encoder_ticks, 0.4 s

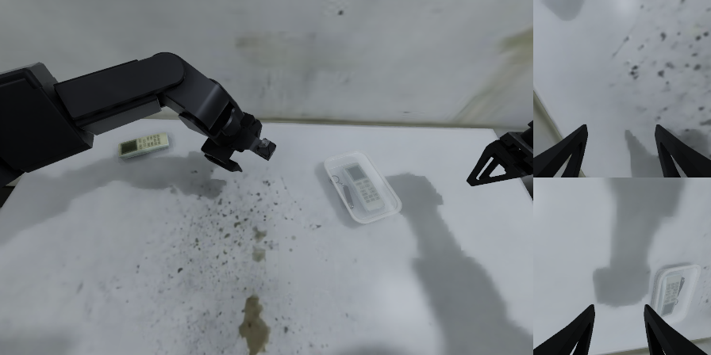R joints -77 75 103 -95 76 -6 -67, 445 -383 114, -14 32 -94, -31 88 35, 48. L joints 61 -31 -76 92 31 -59 -46, 521 69 80, 11 -32 -94, -82 51 -27, 65. Torso joints 92. Base. Camera 220 27 500, 50 -1 -86, 0 -100 1
1172,2903,3215,964,2916,1978,1280,48,2738,1690,1185,3094,2397,1371,1520,65,92,0,0,2048

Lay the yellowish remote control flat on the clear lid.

1171,2906,3215,968,2916,1974,1279,48,2722,1560,1231,3046,2498,1387,1516,66,92,0,0,2048
